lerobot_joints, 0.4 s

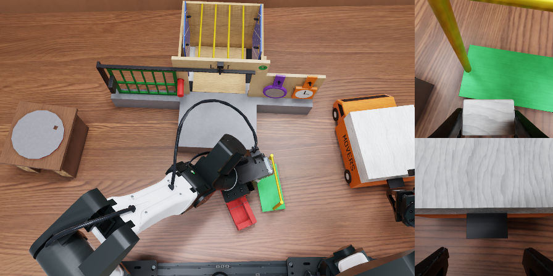R joints -65 69 42 -52 -31 -68, 166 -411 106, 53 5 -85, 10 -100 0, 60. L joints -49 96 44 0 16 20, 223 -74 53, 18 -63 -76, -96 -28 1, 34. Camera 32 31 893, 33 0 -94, -2 -100 0
{"right_j1.pos": -65.3, "right_j2.pos": 68.5, "right_j3.pos": 42.0, "right_j4.pos": -52.3, "right_j5.pos": -31.0, "right_j6.pos": -68.2, "right_grip.pos": 64, "left_j1.pos": -48.9, "left_j2.pos": 96.2, "left_j3.pos": 44.1, "left_j4.pos": -0.2, "left_j5.pos": 15.8, "left_j6.pos": 20.1, "left_grip.pos": 36}

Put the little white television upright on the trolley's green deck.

{"right_j1.pos": -65.3, "right_j2.pos": 68.5, "right_j3.pos": 42.0, "right_j4.pos": -52.3, "right_j5.pos": -31.0, "right_j6.pos": -68.2, "right_grip.pos": 64, "left_j1.pos": -49.2, "left_j2.pos": 96.1, "left_j3.pos": 44.9, "left_j4.pos": 0.2, "left_j5.pos": 16.4, "left_j6.pos": 20.4, "left_grip.pos": 31}
